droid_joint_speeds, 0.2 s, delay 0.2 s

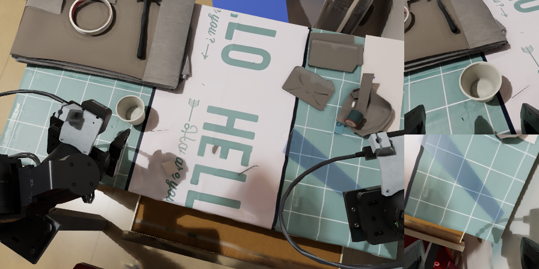R joints 15 94 85 -67 -1 -27, 335 -217 184, 23 8 -97, 66 -75 10, 80. L joints -48 54 17 -14 -41 -35, 232 218 93, 81 8 -58, 7 -100 -4, 78. Camera 163 -23 767, 20 12 -97, 52 -85 0

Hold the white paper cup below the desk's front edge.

[0.05, 0.51, 0.15, 0.08, -0.01, -0.60, 0.24, -0.15, 0.39, -0.06, 0.38, -0.16, -0.14, 0.26]
